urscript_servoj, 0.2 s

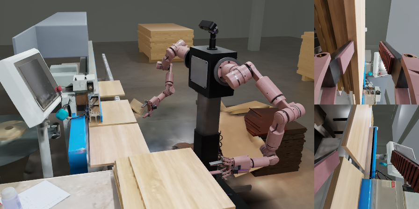R joints -117 46 47 -107 -121 37 57, 328 -307 101, 78 60 -18, 14 11 98, 80. L joints 117 49 -23 -73 -75 -95 -72, 263 598 140, 99 -13 -1, 1 1 100, 43. Camera 935 1679 923, -32 -88 -34, -94 34 0
servoj([-2.0422, 0.8073, 0.8231, -1.8759, -2.1087, 0.6514, 0.9906]) # right
rq_move(5) # right
servoj([2.0506, 0.8505, -0.4061, -1.2819, -1.3009, -1.6646, -1.2490]) # left
rq_move(119) # left

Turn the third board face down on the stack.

rq_move(1) # right
servoj([2.0243, 0.8460, -0.4182, -1.2984, -1.3140, -1.6354, -1.2379]) # left
rq_move(115) # left
